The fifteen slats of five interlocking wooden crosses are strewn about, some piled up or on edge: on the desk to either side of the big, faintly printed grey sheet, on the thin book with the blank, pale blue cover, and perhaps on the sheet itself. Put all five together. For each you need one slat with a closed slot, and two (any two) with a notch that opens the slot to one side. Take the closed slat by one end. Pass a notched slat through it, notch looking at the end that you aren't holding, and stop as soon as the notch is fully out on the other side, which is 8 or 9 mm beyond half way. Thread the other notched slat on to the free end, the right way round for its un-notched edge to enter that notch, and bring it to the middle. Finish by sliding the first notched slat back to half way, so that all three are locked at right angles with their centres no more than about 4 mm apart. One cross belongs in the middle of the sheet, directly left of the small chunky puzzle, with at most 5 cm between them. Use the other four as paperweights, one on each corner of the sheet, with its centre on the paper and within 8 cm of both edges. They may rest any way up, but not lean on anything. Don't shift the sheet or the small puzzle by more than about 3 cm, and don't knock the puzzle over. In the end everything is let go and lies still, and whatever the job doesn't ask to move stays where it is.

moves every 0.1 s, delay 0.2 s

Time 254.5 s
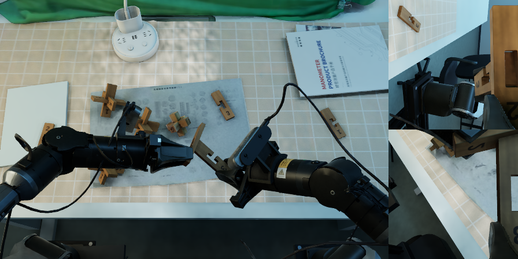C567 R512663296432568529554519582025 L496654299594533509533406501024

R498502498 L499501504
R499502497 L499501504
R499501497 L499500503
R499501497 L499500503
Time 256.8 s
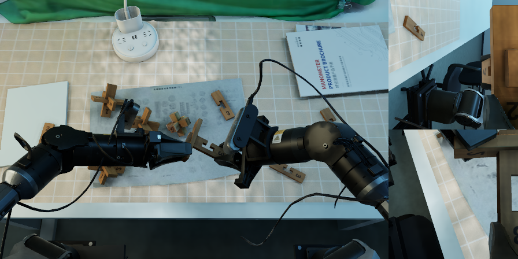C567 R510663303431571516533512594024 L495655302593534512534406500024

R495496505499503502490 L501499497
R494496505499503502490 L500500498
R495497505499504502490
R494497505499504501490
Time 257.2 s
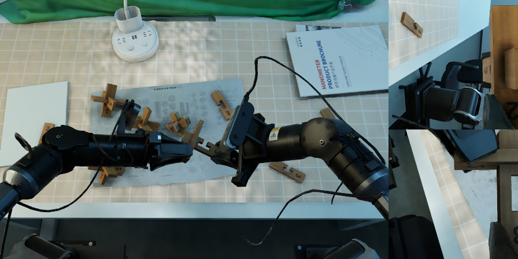C567 R508662303431571515532512594024 L496655301594533511533406501024

R493497505498505501490
R495497504498505501490
R495497504499505501490
R494497504499505501490
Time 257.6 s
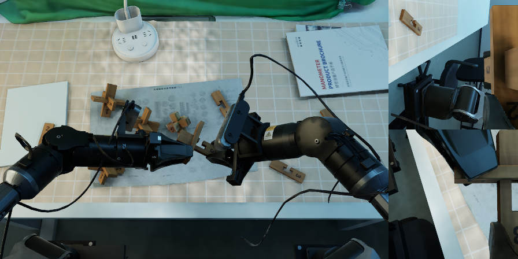C567 R506661303431570515533513593024 L496655300594533510533406502024

R495497504499505501490
R495497505499504501490
R494496505499504501490
R493496506499503501490
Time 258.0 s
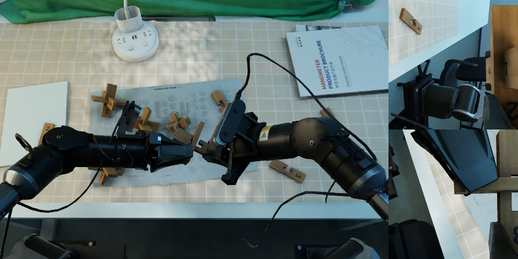C567 R505661304431571516535513593024 L496655300594533510533406502024

R493496506499503501490 L499500502
R496497506499503501490 L499500502
R498498505499502501490
R500499505
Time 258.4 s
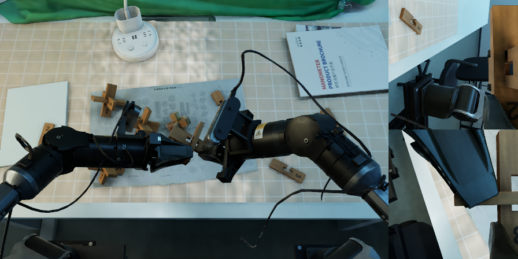C567 R503660305431571516535513593024 L496655300594533510533406502024

R501499506500501502490
R501499505
R501499505
R501499505498503501490
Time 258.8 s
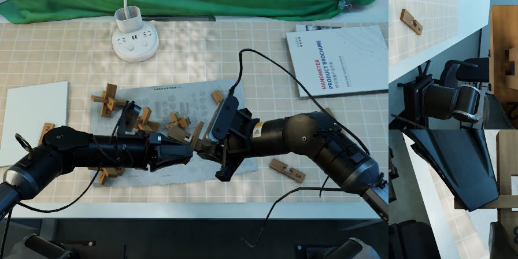C567 R502660305431571516533512594024 L496655300594533511533406502024

R502499505498504501490
R502499505498504502490
R502498504498504502490
R502499503499503501490
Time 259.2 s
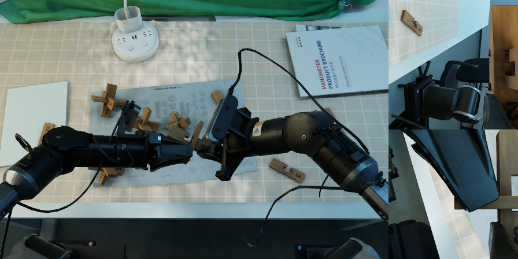C567 R502660305431571515533512594024 L496655301594533511533406502024

R502500503
R501500502
R501500502
R501500502
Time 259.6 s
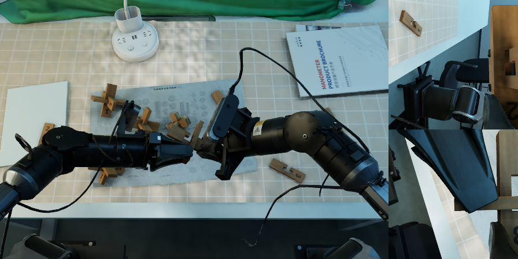C567 R502660305430570515534514593024 L496655301594533511533406502024

R501500502
R501500502
R501500502
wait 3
R500499501
hold
R499499501
hold
hold
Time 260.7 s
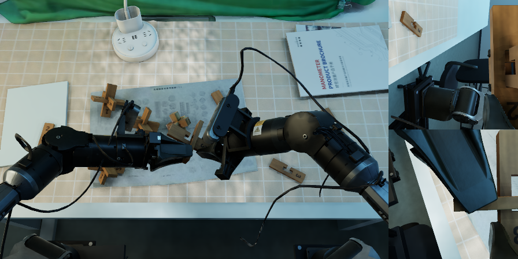C567 R502660306430570515535514593024 L496655301594533511533406502024

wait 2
R499499501
R498499501
R498499501
R498499502
R498499502
R499499502
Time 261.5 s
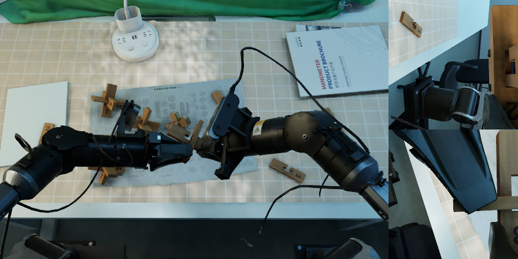C567 R502660306430570516535514593024 L496655301594533511533406502024

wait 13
R500500499
R500500499500500500521
R500500499500500500521
R501500499500500500516
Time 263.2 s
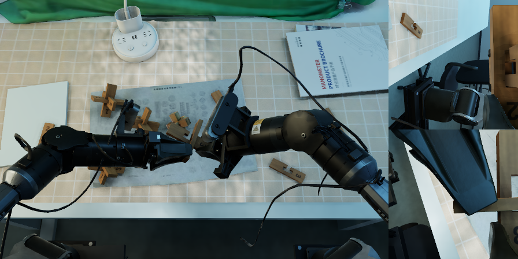C567 R502659306431570516535514593028 L496655301594533512533406502024

R501501498 L499501503
R501501497 L499501504
R501501497 L499501504
R501501498 L499501504
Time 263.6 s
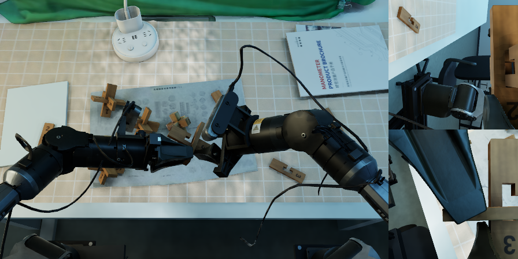C567 R502659307430570517535513593044 L496654300594532510532405502024

R504500497 L499501504
R506499496 L499501503
R512498495 L499500502
R517496494
R520497492
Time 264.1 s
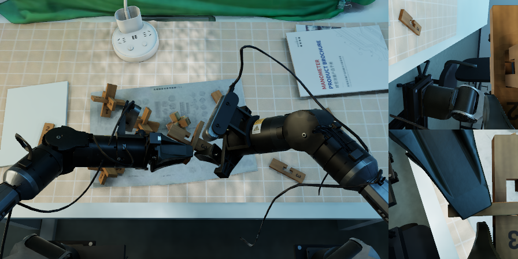C567 R503659306431570516535514593044 L496655300594533511533406502024

R521498491
R519499492 L500500502504500502490
R517500493 L499500503508500504490
R514503496499501499500 L498500506517500508490
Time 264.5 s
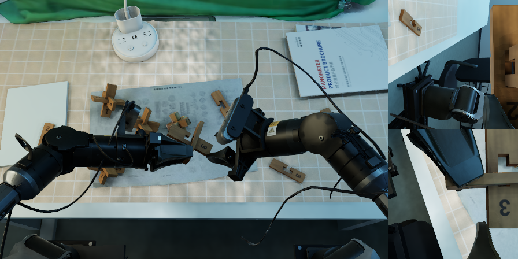C567 R509658304431570516536513592044 L496655300594533511533406501024

R512506498499502498500 L498499508525501510490
R511509504498505497500 L497499512533501514490
R512513508498507496500 L495498515538501516490
R511517514497509494500 L493497517540501518490
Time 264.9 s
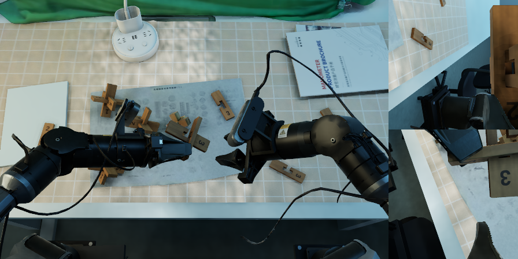C567 R512659304432571517537514592044 L495655302591538518541410485024

R510520520498511493500 L492496518541501519490
R509525527497514492500 L492495518541502520490
R508527530498515491500 L492494518541502520490
R507528531498516491500 L491493519541502520490
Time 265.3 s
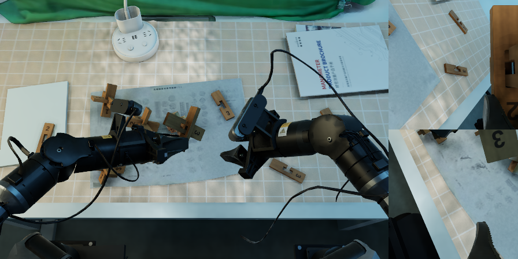C567 R516665309439576522548514587044 L493655307582544536557439445024

R506528532498515491500 L492493519541502521490
R505527533499515492500 L491494518540501521490
R505527533499515492500 L490495518539500522490
R505527533500515493500 L490494518539500522490
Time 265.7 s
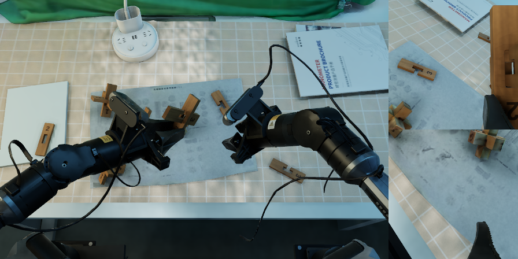C567 R519675319452583528564511576044 L490653313574540554564483425024

R505526533500515493500 L490492518539500522490
R505526532501514494500 L491491516540500523490
R505525531501514494500 L492491514539500523490
R505524529502513495500 L492491513539500524490
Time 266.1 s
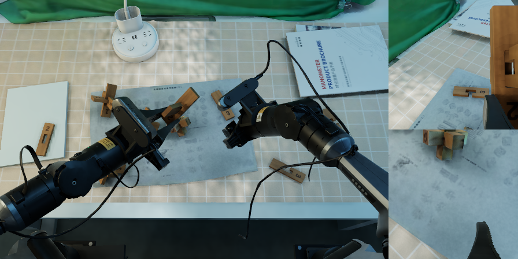C567 R522684328464587534577507564044 L487652319566530569561531427025

R504522528502512496500 L493492513539499524490
R503522527502510497500 L494492513538499525490
R501523525502509497500 L495491511538498525490
R499523522502506498500 L495490509537497525490
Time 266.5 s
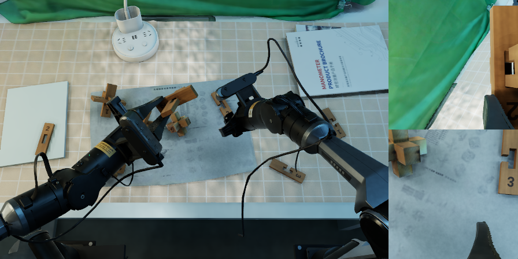C567 R524692337475589538585502552044 L484649324560513578548573451025

R498523520502505499500 L496489508537497524490
R496520516 L497490505535497523490
R496517514 L497491503532497521490
R496513511 L497494502525497516490
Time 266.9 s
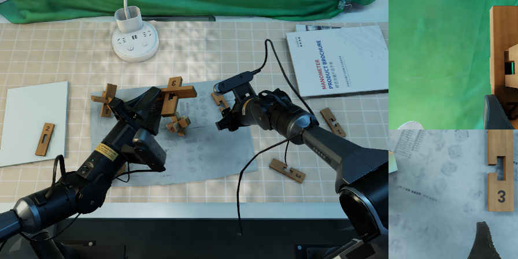C567 R524701342479589540589500546044 L482645327558496582525596487025

R497510509 L498496501519498512490
R498505506 L499498500511499507490
R498502504 L500500500505499504490
R499500504 L500502500
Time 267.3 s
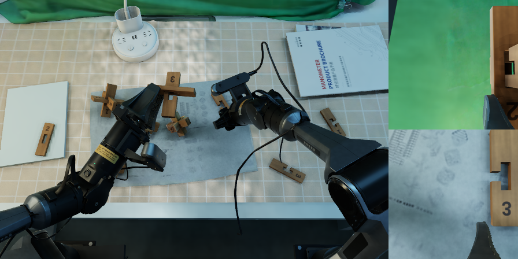C567 R523704344479589540589500546044 L481643328557485581512599510025

R499500503 L500503500
R499500503 L500503501
R499500503 L500503501
R500500503 L500503500
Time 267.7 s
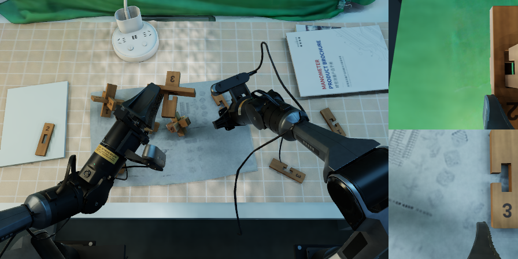C567 R523704345479589540589500546044 L481643328557484580509599513025

L499502500
hold
hold
hold
